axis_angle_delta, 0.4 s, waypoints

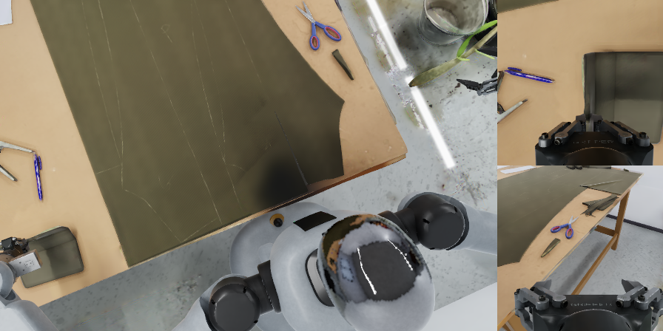R 309 -576 182, 70 41 -58, 52 -86 1, 102. L 327 703 102, 36 10 -93, -93 6 -35, 9. Camera 117 140 1267, 15 -6 -99, -38 -92 0

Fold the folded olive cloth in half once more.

left position: -6.0 0.2 0.0; rotation: -0.07 -1.00 -0.03 7.5; gripper: 0.0
